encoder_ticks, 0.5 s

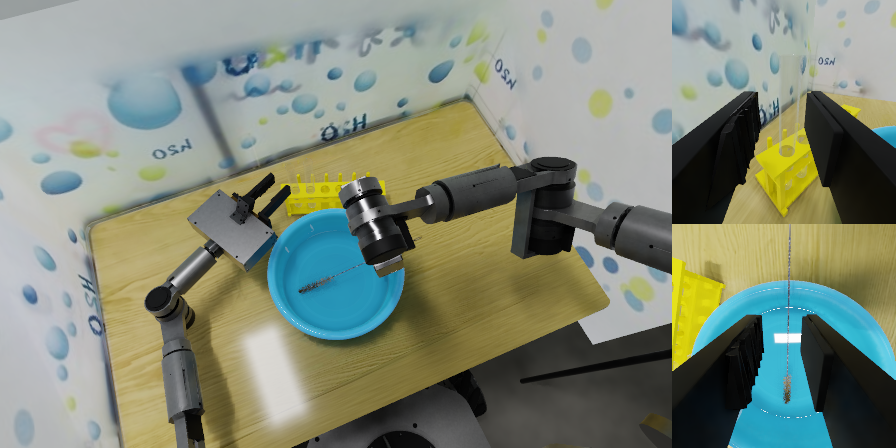R joints -27 98 -145 79 46 -113 0, 400 -88 153, 9 -22 -97, -99 4 -10, 27. L joints 46 102 53 41 -79 -60 -75, 587 44 153, 47 -88 -5, -88 -47 -1, 32. Camera 164 99 891, 38 -16 -91, -40 -92 0
1737,3162,395,2947,2577,762,2043,27,2572,3205,2654,2514,1150,1362,1193,32

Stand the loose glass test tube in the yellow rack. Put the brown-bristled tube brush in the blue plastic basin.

1737,3162,395,2947,2577,762,2043,26,2601,3193,2679,2563,1138,1347,1156,32
